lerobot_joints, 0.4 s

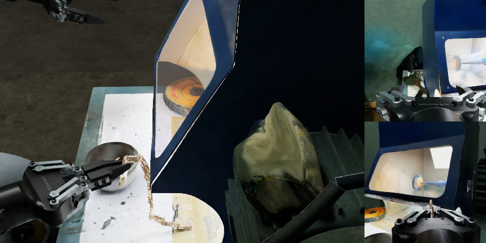R joints -83 33 -11 107 23 38 19, 347 -143 150, 86 51 -5, 51 -86 1, 6. L joints 123 -80 -35 -134 -8 -7 3, 305 212 220, 96 -13 -24, -14 -99 -1, 103. Camera 413 -590 546, 2 81 -59, 100 -3 0
{"right_j1.pos": -83.4, "right_j2.pos": 32.8, "right_j3.pos": -11.3, "right_j4.pos": 106.7, "right_j5.pos": 23.0, "right_j6.pos": 37.8, "right_j7.pos": 19.3, "right_grip.pos": 6, "left_j1.pos": 123.0, "left_j2.pos": -79.5, "left_j3.pos": -34.9, "left_j4.pos": -133.7, "left_j5.pos": -8.4, "left_j6.pos": -7.0, "left_j7.pos": 3.4, "left_grip.pos": 100}

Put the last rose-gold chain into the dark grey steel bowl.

{"right_j1.pos": -83.2, "right_j2.pos": 23.7, "right_j3.pos": -8.4, "right_j4.pos": 113.7, "right_j5.pos": 30.4, "right_j6.pos": 34.7, "right_j7.pos": 11.4, "right_grip.pos": 0, "left_j1.pos": 123.0, "left_j2.pos": -79.5, "left_j3.pos": -34.9, "left_j4.pos": -133.7, "left_j5.pos": -8.4, "left_j6.pos": -7.0, "left_j7.pos": 3.4, "left_grip.pos": 100}
